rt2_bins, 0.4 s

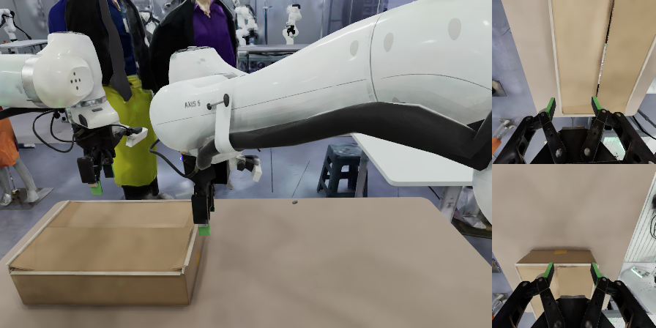R 460 86 158, -1 0 -100, -100 -1 1, 79. L 583 355 177, 0 0 -100, -100 -6 0, 80. Camera -99 -18 565, 90 3 -44, 3 -100 -2

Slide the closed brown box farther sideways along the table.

0 128 127 137 128 128 128 22 128 128 128 128 128 128 21
